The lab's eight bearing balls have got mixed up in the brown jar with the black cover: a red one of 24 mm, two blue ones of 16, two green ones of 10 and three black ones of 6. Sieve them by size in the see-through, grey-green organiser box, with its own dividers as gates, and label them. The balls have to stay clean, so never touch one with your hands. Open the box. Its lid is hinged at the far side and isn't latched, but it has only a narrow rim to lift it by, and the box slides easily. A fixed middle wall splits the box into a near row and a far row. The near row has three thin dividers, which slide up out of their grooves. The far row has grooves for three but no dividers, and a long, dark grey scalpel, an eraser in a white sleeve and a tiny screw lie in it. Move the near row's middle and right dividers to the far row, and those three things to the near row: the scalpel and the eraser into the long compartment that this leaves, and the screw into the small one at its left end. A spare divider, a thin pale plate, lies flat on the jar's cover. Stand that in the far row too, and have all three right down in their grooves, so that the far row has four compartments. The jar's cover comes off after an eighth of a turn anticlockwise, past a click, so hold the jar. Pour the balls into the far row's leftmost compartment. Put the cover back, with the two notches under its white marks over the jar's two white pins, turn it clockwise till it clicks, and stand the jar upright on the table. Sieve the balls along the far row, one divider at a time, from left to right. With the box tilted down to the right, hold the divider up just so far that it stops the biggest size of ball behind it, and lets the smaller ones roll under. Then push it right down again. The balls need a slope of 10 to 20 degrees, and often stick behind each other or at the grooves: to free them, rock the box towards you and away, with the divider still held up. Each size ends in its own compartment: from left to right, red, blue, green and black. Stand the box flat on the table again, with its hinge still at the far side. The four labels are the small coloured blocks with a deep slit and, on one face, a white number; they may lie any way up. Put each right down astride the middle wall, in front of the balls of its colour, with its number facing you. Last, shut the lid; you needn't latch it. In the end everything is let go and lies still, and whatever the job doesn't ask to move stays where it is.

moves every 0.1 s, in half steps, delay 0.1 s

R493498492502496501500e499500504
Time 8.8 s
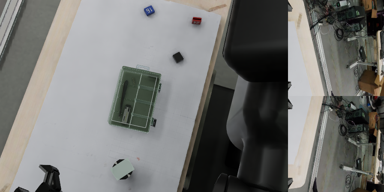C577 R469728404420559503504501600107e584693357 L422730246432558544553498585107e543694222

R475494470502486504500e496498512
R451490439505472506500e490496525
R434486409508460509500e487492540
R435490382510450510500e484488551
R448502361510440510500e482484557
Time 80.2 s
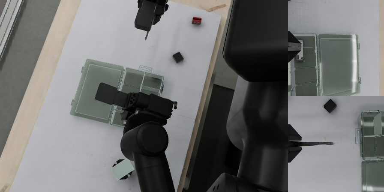C577 R506750373497599490404500528012e579663405 L486749297466594510529500596001e521688210

L513512558498496499500
L522512567
L513508545
L510506536500498500500
L508506536
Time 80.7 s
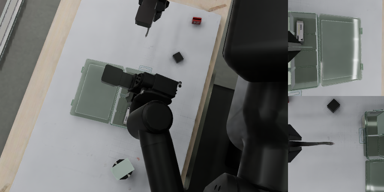C577 R507750374497599490404500528012e580662406 L490752310467594509527500596001e522692222

L510504536
L506504528500498500500
L506504522
L505502519
L502502517e489498514
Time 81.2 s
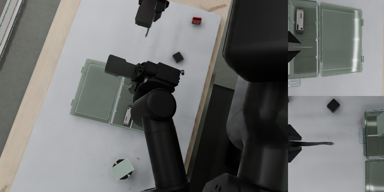C577 R507750374497599490404500528012e580662406 L492753317467594509526500597001e523693229

L502502517e487498513
L503502515
L505502516500498500500
L503500510
L501498506
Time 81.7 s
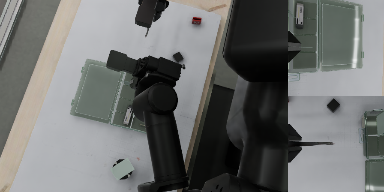C577 R506750374497599490404500528012e580662406 L492754320467594508525500597001e522693232

L500500503
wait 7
L495506509
L494510518
L492508517
L495512509
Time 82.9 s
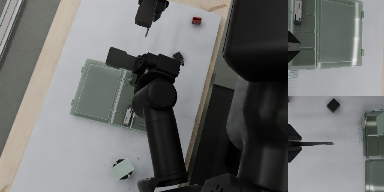C577 R506750374497599490404500528012e580662406 L492755323467594508525500597001e522693235

L498514503
L500516500
L499512502e484496501
L497506500e482494501
L491500498
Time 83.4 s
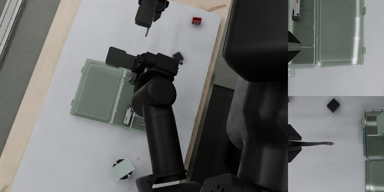C577 R506750374497599490404500528012e580662406 L491758324467594508525500597001e520693236

L491502498
L491502498
L496500499
hold
hold
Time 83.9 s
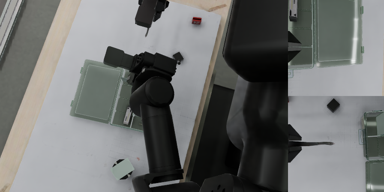C577 R506750374497599490404500528012e580662406 L490758324467594508525500597001e519692237

hold
L500498497501496498500
L504498495501494498500
L502500497
L500502497
L496502499
L494502501
